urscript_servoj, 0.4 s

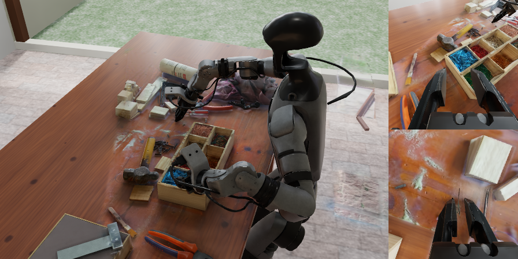R joints -74 -36 54 45 69 54 3, 411 -140 12, 45 18 -88, 37 -93 0, 15. L joints 23 54 54 -34 -41 51 -52, 223 256 126, 72 -46 -53, -53 -85 1, 39. Camera -68 951 837, 28 -75 -59, -94 -35 0
servoj([-1.2986, -0.6342, 0.9424, 0.7806, 1.2025, 0.9503, 0.0574]) # right
rq_move(208) # right
servoj([0.3974, 0.9510, 0.9377, -0.5858, -0.7235, 0.8938, -0.9025]) # left
rq_move(129) # left

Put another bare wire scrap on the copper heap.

servoj([-1.2913, -0.6209, 0.9492, 0.7921, 1.2030, 0.9545, 0.0557]) # right
rq_move(255) # right
rq_move(126) # left
